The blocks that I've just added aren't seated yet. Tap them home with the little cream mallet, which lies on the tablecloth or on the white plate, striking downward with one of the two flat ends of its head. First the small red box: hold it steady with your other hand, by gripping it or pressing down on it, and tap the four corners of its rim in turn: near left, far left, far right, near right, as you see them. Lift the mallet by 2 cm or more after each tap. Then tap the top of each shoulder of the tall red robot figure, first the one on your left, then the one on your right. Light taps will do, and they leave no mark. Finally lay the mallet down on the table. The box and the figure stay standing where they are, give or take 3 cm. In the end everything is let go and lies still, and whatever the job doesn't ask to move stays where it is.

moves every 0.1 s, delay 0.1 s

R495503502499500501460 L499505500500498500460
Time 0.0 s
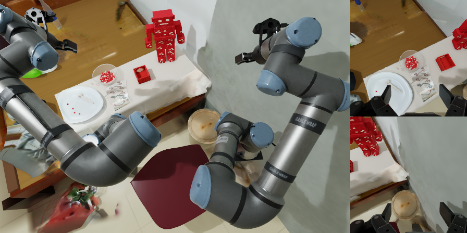C565 R566643380496587549600499508088 L369644397499588548600498506087

R491506505499500502460 L497510499500496500460
R487510507498500503460 L496515499501494501460
R484512509498500503490 L495518499501493501490
R485511508498500503460 L496517499501493501460
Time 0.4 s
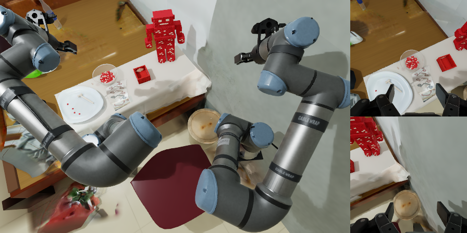C565 R564644382495587548600501508065 L368647397497588548600498510063

R484511509498499503460 L496518499501493501469
R484512509498499503460 L496518499501493501484
R483512509498499503460 L495520498501492501485
R482513510498500504460 L495521498501492501492
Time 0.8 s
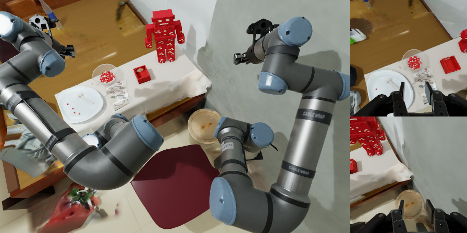C565 R560647384492588547600504509034 L367651396494587549599498516034

R481514510498500504466 L495521498501491501500
R481514510498500504481 L495522498501491501500
R481514510498500504491 L494522498501491501500
R484511508498500503494 L495518499501493501500
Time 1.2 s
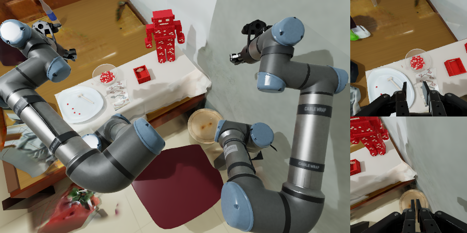C565 R556650386490588546599507509003 L366656396489587549597499523032

R484511508498499503500 L495518499501493501500
R484512508498499503500 L495518499501493501500
R483512509498499503500 L495520499501492501500
R482513510498500503500 L495521498501492501500
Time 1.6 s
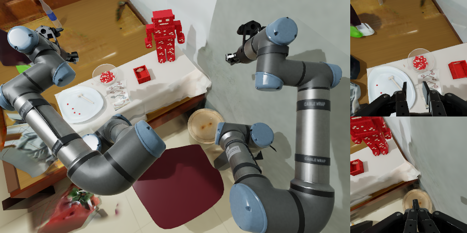C565 R552653388487589544599510509000 L365661396486586548596499529032

R482513510498500504500 L495522498501492501500
R481514510498500504500 L495522498501492501500
R481514510498500504500 L495522498501492501500
R484512508498499503500 L496518499501493501500
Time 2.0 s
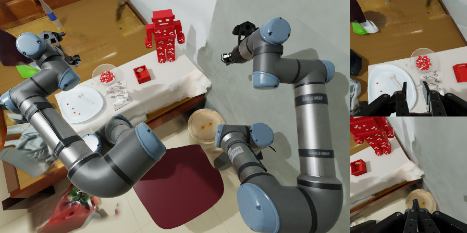C565 R548656390484589543599513509000 L364666395482586548594500535032

R484512508498499503500 L496519499501493501500
R483512509498499503500 L496519499501493501500
R482512509498499504500 L495521499501492501500
R481513510498500504500 L495523498501492501500
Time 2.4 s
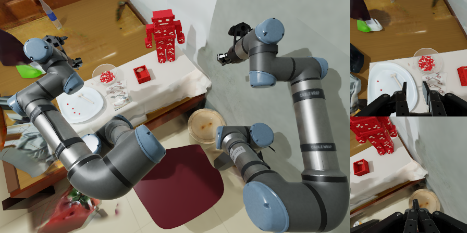C565 R544659392482589541598515510000 L363671395479585548591500541032

R481513510498500504500 L495524498501492501500
R481513510498500504500 L495525498500492500500
R481513510498500504500 L495525498500492500500
R484511508498499503500 L495521499500493500500
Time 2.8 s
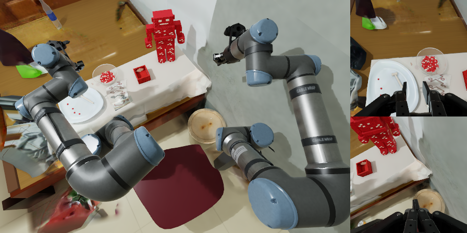C565 R539662395479589540598519509000 L362676394475585547588500547032

R484511508498499503500 L495521499501493501500
R483512508498499503500 L495521499501493501500
R482512509498500504500 L495522499501492501500
R481513509498500504500 L495523499501492501500
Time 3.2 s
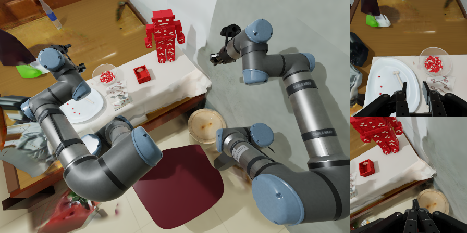C565 R536664397476589538597521510000 L360681394472584546585501552032

R481513509498500504500 L495524499501492501500
R481514509498499504500 L495525498501492501500
R481514509498499504500 L495525498501492501500
R483512508498499503500 L496521498500493500500
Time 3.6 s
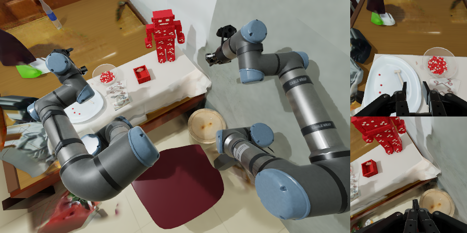C565 R531667399473589537596525510000 L359687394468584544582501558032

R483512508498500503500 L496521499500494500500
R483511508498500503500 L496521499500494500500
R482512509498500504500 L496523499501493501500
R482512509498500504500 L496524499501493501500
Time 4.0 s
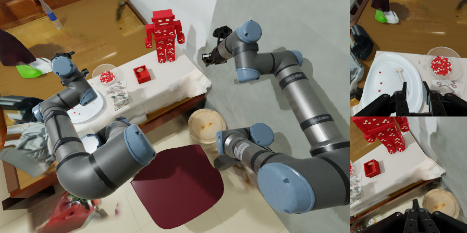C565 R527670401471589535596527509000 L358692394466584543578501562032

R481513510498499504500 L496525498501493501500
R481513510498499504500 L496525498501493501500
R481514510498499504500 L496525498501493501500
R483512508498499503500 L496521499500494501500
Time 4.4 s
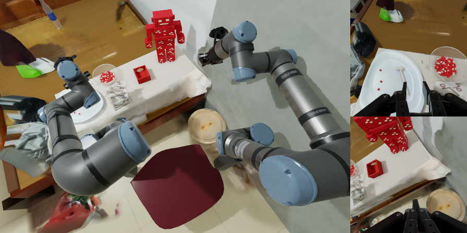C565 R523673404468589534595531509000 L357698393463583541575501567032

R483512508498500503500 L496521499500494501500
R483512508498500503500 L496521499500494500500
R482512508498500504500 L496522499501494500500
R482513509498500504500 L496524498501494500500
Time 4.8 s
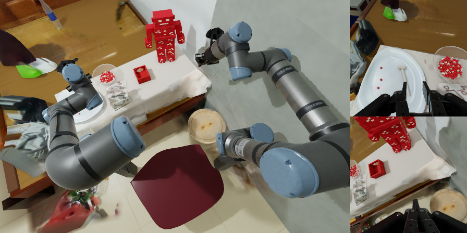C565 R519676406466588532594533509000 L356703393460583539571501570032

R481513509498499504500 L496524498501494501500
R481513509498499504500 L496525498501494501500
R481513509498499504500 L496525498501494501500
R483511508498499503500 L497521499500494501500
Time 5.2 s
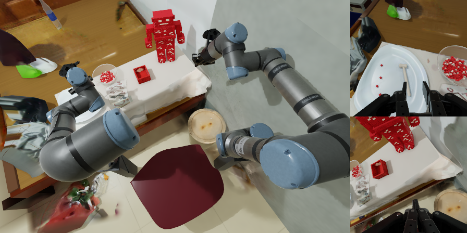C565 R515679408463588531593536509000 L355709393458582538568500574032

R483511508498500503500 L497521499500495500500
R483511508498500503500 L497521499500495500500
R482511509498500504500 L497523499500495500500
R481511510498500504500 L497524499501494501500
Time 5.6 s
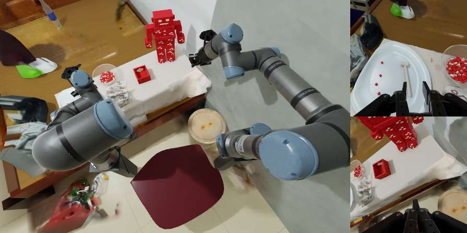C565 R511682410461587529592539508000 L354714392456582536564500577032

R481512510498499504500 L497524499501494501500
R481512510498499504500 L497525499501494501500
R481512510498499504500 L497525498501494501500
R483510509498499503500 L497521499500495500500
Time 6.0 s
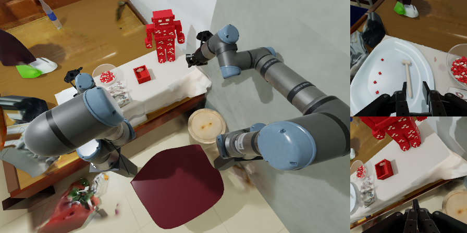C565 R507685412458586527590542508000 L354720392454581535560500580032

R483510509498500503500 L497521499500496500500
R483510509498500503500 L497521499500496500500
R482511509498500504500 L497522499500496501500
R482511509499500504500 L497523499501495501500
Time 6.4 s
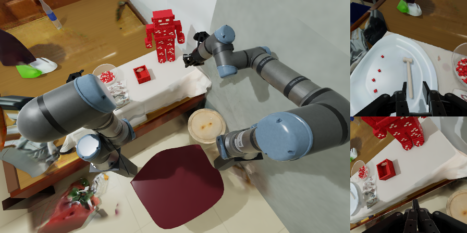C565 R503687414455586526589544507000 L353725392452581533557500582032

R482510509499499504500 L498522498501495501500
R483510509499499504500 L498521498501495501500
R484509508499499503500 L498519499500496500500
R486508507499500503500 L498518499500497500500
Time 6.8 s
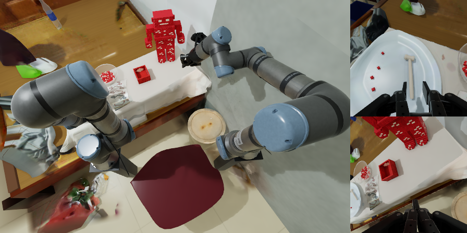C565 R499690416453585525588547507000 L352730392450581532554500584032

R487507506 L498516499500497500500
R489506505499500502500 L498513499
R490505505 L499512499
R491505505499500502500 L499511499500498500500
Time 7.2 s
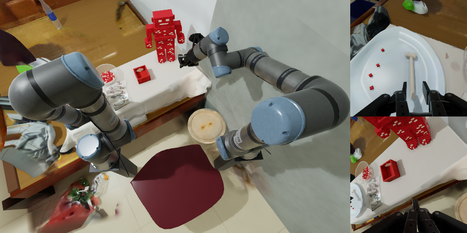C565 R496692418451584524587549507000 L352734392450581531552500585032

R492504505 L499510500
R492504504 L499510500500498500500
R492503504499499502500 L499509500
R493503503 L499508500500498501500
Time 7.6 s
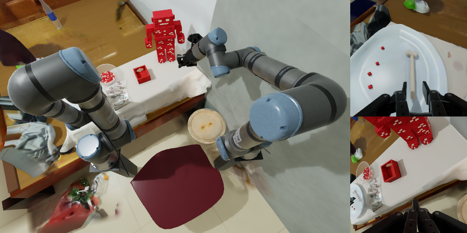C565 R494693419450584523587550507000 L352736392449581530551500586032

R493503503 L499507500
R494502503 L499506499
R495502503 L499506499
R495502503 L499505500
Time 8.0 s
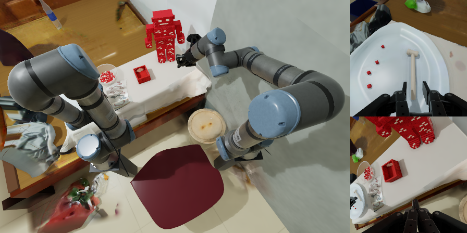C565 R493694419449583522586550507000 L351738391449581529550500587032

R495502502499500501500 L500505500500499500500
R496502502 L500505500
R496501502 L500505500
R496501502 L499504500
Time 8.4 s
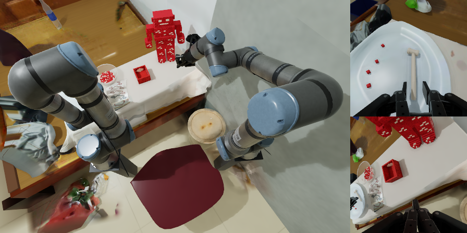C565 R492695420449583522586551507000 L351739391448581529549500587032

R496501502 L499504500501499500500
R496501502 L499504500
R496501502500500501500 L499504500
R496501502 L499504499
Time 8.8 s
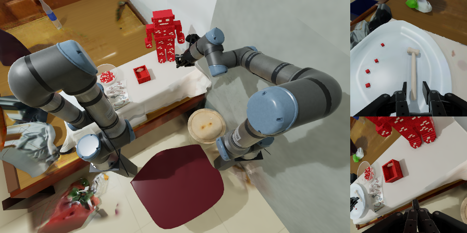C565 R492695420449583522586551506000 L351740391448580529549500587032

R495501502 L499504500500499500500
R496501502 L500504500
R497501501 L500503500
R498500501
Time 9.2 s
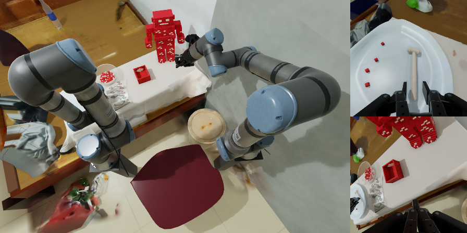C565 R491696420448583522585552506000 L351741391448581529548500588032

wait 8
L500501500
L500502500
L500504500
L499505500
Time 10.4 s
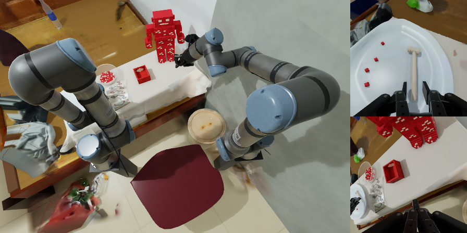C565 R490695421448583522585552506000 L351741391448580529548500588032

L499506500
L499506500
L499507500
L499507500
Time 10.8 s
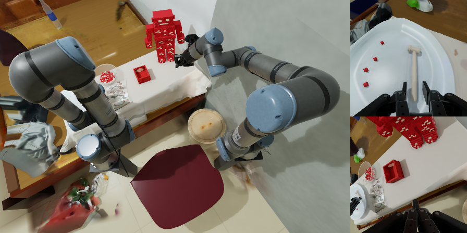C565 R490695421448583522585552506000 L351743391448580529548500588032

L499507501
L499507501
L499507501
L498507501
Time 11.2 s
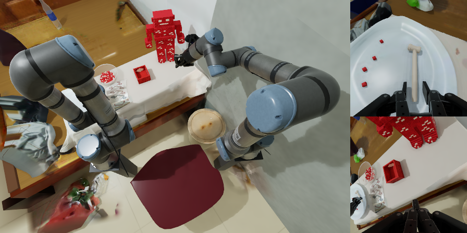C565 R490695421448583522585552506000 L351744392448580529548500588032

L498506501
L498505501
L499503501
L499502500
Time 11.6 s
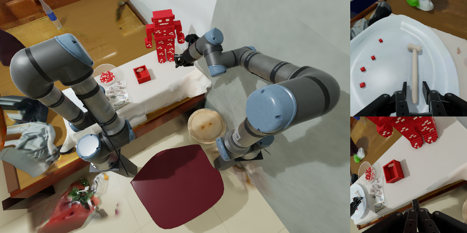C565 R490695421448583522585552506000 L350745392448580529548500588032

hold
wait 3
L501501499
hold
L501501499500500500468
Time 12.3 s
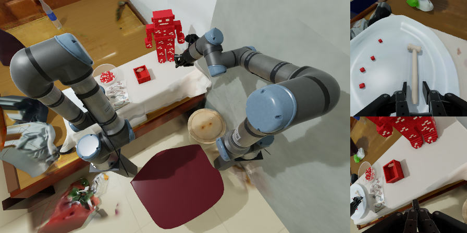C565 R490696421448583522585552506000 L350745392448580529548500588032

L501501499500500500468
L501501499500500500468
hold
L501501499499500500478
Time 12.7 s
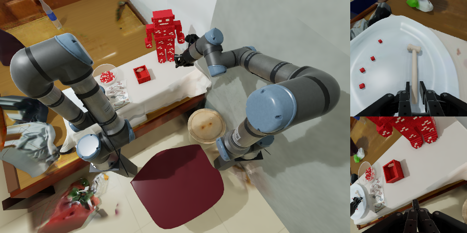C565 R490696421448583522585552506000 L350745392447580529548499588010

L501501499499500500490
L501501499499500500490
L501501499499500499490
hold
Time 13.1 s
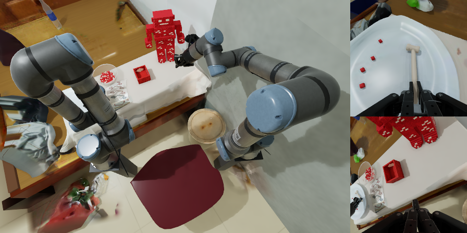C565 R490696421448583522585552506000 L350745392447580529548500588010

hold
hold
hold
hold
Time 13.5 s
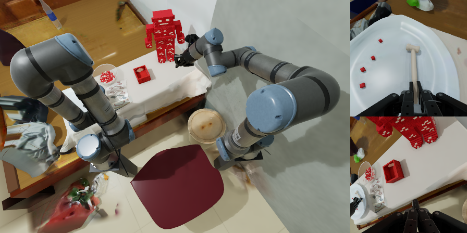C565 R490696421448583522585552506000 L350745392448580529548500588010

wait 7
L500500500
hold
L500499500
L500498500
L500497501
L500497501
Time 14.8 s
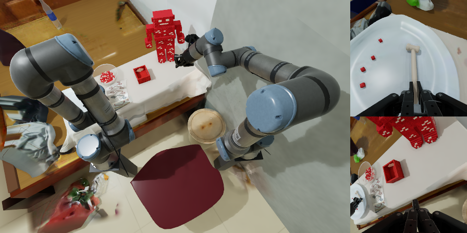C565 R490696421448583522585552506000 L350745392448581528548500588010

L499498501
L499498501
hold
hold
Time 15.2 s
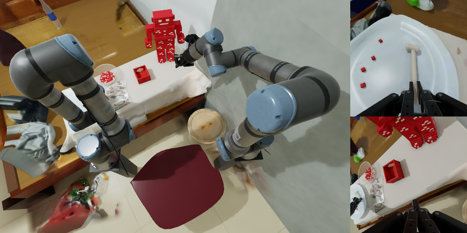C565 R490696421448583522585552506000 L350745392448581528548500588010

hold
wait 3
R498502501500500501500 L500494500
R495503502 L501488500
R493505503499500502500 L501483500
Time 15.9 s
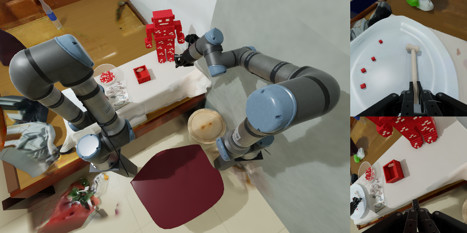C565 R490695421448582522585552507000 L350744392448581529548500588010

R492507504 L501479500
R491506503 L501479500
R490506504499500502500 L504479500501501499490
R490506505499499502500 L507479499501501497490
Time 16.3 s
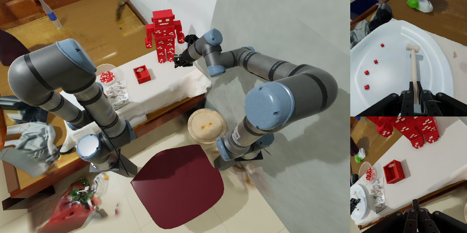C565 R489697422447582521585553506000 L350739392448581529548500588010

R489507505499499503500 L510479499502502495490
R489507505498499503500 L512479499502503494490
R488507505498500503500 L513479499502503493490
R488507505 L514480499501503493490
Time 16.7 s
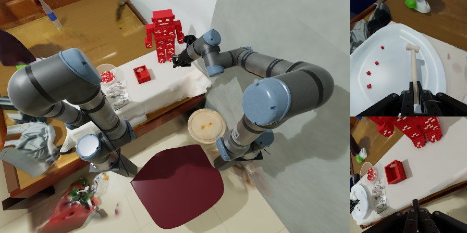C565 R486699423445581520583555506000 L352734392452582531550496587010

R489507505 L513482499501503494490
R488507505499500502500 L515485499502503493490
R487508506499499502500 L518487499502504491490
R486509506498499503500 L521489499503505490490
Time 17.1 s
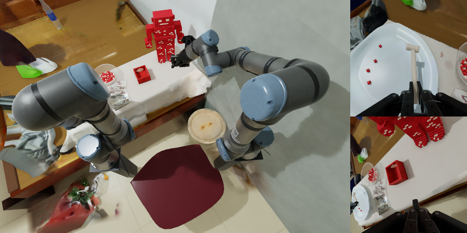C565 R484700424444580520583556505000 L356730392457584533552492585010

R485510507498499503500 L523490499503505489490
R486510507498499503500 L523491498503505489490
R485510507498500503500 L524492498503505488490
R485510507498500503500 L524492498503505488490
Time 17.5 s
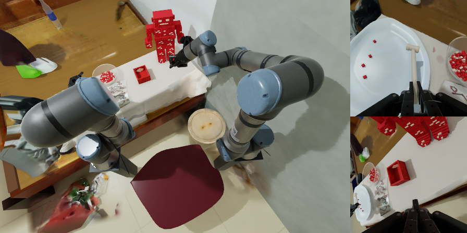C565 R481702426442579518581558505000 L361727392467587537554485583010

R485510507498500503500 L525493498503506488490
R484510507498500503500 L525493498503506488490
R485510507499499503500 L524493498503506488490
R485510507499499503500 L524493499503505488490
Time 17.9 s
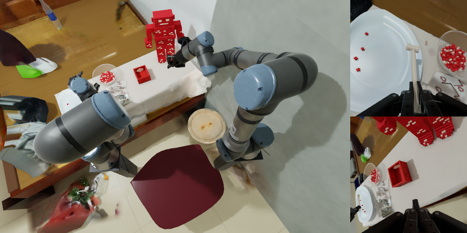C565 R478705427440578517580560504000 L366725392477589541556478580010

R485510507499499503500 L525493499503505488490
R484510507498500503500 L525493500503505487490
R484510507498500503500 L525492501503506487490
R485510507498500503500 L523493501503505488490
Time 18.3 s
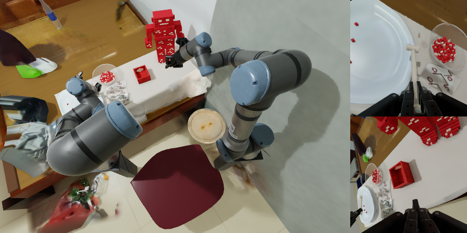C565 R474707429438577516578562504000 L372724391488589543557470577010

R485510507498500503500 L523493502503506488490
R485510507498499503500 L523494502503506488490
R484511507498499503500 L524494503503506488490
R484511507498499503500 L524494503504506487490
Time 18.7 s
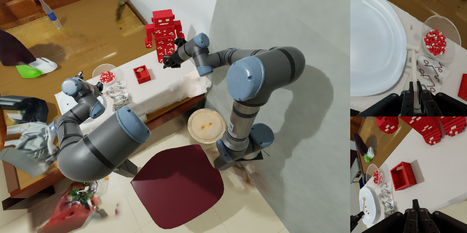C565 R471709431436576515577564503000 L378722392500589546557462573010

R485510506498499503500 L522494503503505489490
R485510507498500503500 L522494503503505488490
R485510507498500503500 L523495504503505488490
R484510507498500503500 L524495504503505487490
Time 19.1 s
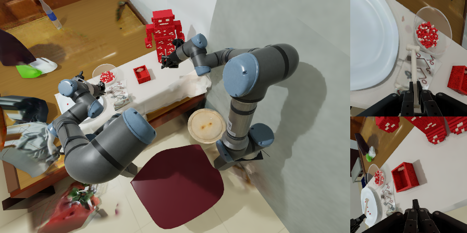C565 R468712433435575513575566502000 L383721392510587548556455569010

R483511507498500503500 L524495505504506487490
R485510506499500503500 L521496504503505489490
R485510506499499503500 L521496505503505489490
R485510507499499503500 L522496505503505488490
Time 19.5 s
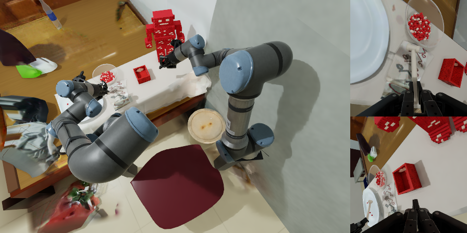C565 R464714434433573513574567501000 L389720394521584550554447566010

R484511507498499503500 L523496506503506488490
R484511508498499503500 L524496506503506487490
R486510506498500503500 L521497506503505489490
R486510506498500503500 L521497506503505488490
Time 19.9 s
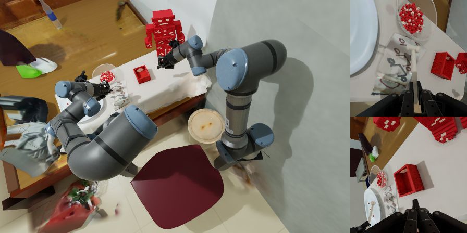C565 R461716436431572511572569501000 L394719395532580551552441562010

R485510506498500503500 L521498507503505488490
R484510507498500503500 L522498508503506487490
R484511507498499503500 L523498508504506487490
R486510506498499503500 L521498507503505488490
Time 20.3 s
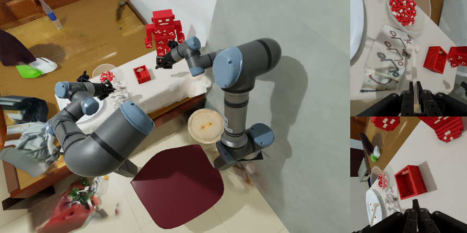C565 R458719438429570510571571500000 L399718397542575551548434558010

R485510506498499503500 L521498507503505488490
R485510507498499503500 L521498508503505488490
R484511507498500503500 L523498508503506488490
R484511507498500503500 L524498509503506487490
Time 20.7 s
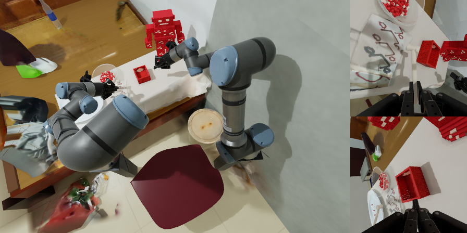C565 R454721440428569509569573500000 L404717398551569551544428554010

R485510506499500503500 L521499508503505489490
R485510506499500503500 L521499508503505488490
R485510506499499503500 L521499509503505488490
R485511507498499503500 L522499509503506488490
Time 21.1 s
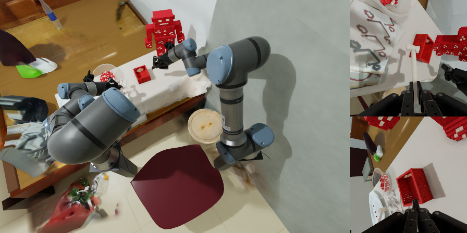C565 R451723441426567508567574499000 L409717400560562550539422550010

R485511507498499503500 L522500509503506488490
R486510506498500503500 L520500509503505489490
R486510506498500503500 L519500508503505489490
R487509505498500503500 L518500508502505490490
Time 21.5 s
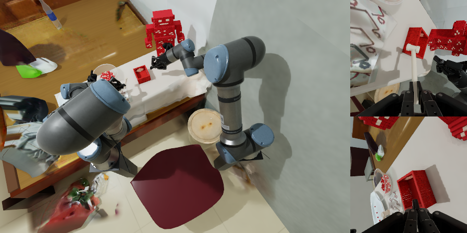C565 R448726443425565507565576498000 L414717403568555549533418546010

R488508505 L517500507502504490490
R489508504 L515500507502504491490
R490507504499499502500 L514500506502503492490
R491507503 L512500506502503493490
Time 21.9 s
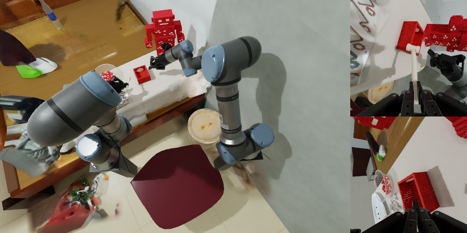C565 R445727445423564507564577497000 L418717404574548548528414544010

R491506503 L511500505501503494490
R492505502 L510500504501503494490
R493505502499500502500 L510500504501503495490
R494504501 L508500503501502496490
